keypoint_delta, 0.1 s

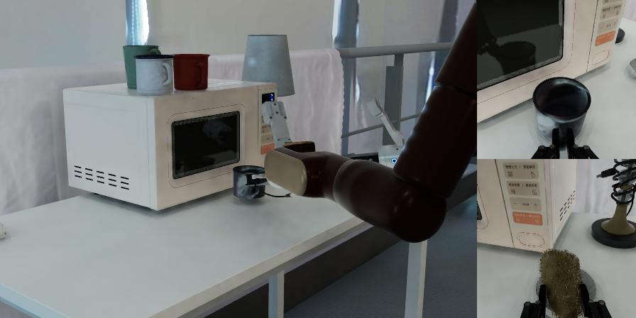R 233 357 1579, -91 18 37, 38 2 92, 41. L 42 349 1347, -28 34 90, 96 3 29, 9. Camera 407, 0 21 98, 100 0 0

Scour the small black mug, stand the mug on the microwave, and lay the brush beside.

R500474482512500529480498454 L499481500487498497504494502
